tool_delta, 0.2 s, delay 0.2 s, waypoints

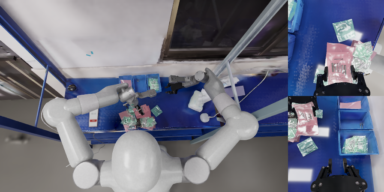R 159 1051 457, -71 71 0, -10 -10 99, 28. L -22 1092 329, 28 96 -3, 41 -15 -90, 58. Camera 1163, 0 93 36, 100 0 0

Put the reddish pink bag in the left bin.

R500500500500499500499 L509497465504502494487
